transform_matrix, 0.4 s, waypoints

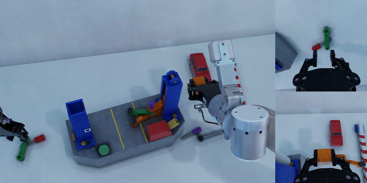R 597 -123 112, 82 4 -57, 5 -100 1, 28. L 526 335 76, 3 -14 -99, 32 94 -12, 28. Camera 193 86 731, 54 -7 -84, -13 -99 0
right matrix: 0.565 0.049 0.823 0.597 0.033 -0.999 0.036 -0.123 0.824 0.007 -0.566 0.112; gripper: 0.028
left matrix: -0.948 0.317 0.031 0.526 0.309 0.940 -0.141 0.335 -0.074 -0.125 -0.989 0.076; gripper: 0.028

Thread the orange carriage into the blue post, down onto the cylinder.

right matrix: 0.563 0.047 0.825 0.598 0.032 -0.999 0.035 -0.124 0.826 0.007 -0.564 0.113; gripper: 0.000
left matrix: -0.972 0.234 0.004 0.527 0.234 0.971 -0.054 0.340 -0.016 -0.052 -0.999 0.065; gripper: 0.027
